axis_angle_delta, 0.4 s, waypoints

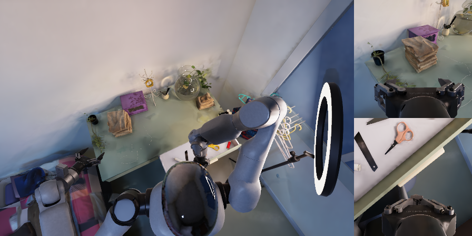R 145 -136 119, -39 -14 -91, -29 -92 26, 0. L 302 469 232, 77 -30 -56, -36 -93 1, 102. Camera -16 23 1170, 45 -3 -89, -9 -100 -1

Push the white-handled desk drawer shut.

right position: 0.7 0.1 -4.4; rotation: 0.36 -0.93 -0.11 1.5
